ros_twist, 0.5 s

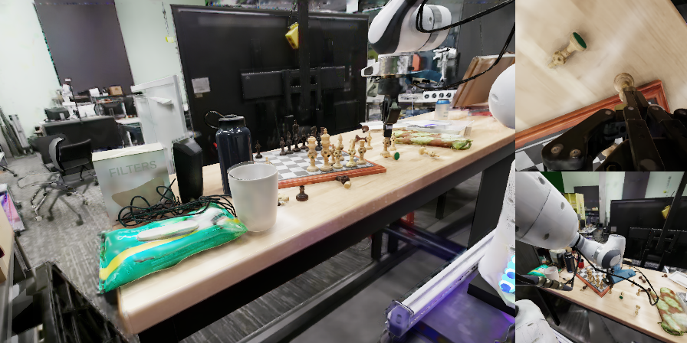R 376 -154 109, 1 0 -100, -72 70 -1, 7. Camera -70 582 273, 82 -48 -31, -53 -84 -9

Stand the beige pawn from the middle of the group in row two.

twist: {linear: {x: -0.001, y: -0.001, z: 0.001}, angular: {x: 0.00, y: 0.00, z: 0.00}}
gripper: {position: 0.000}
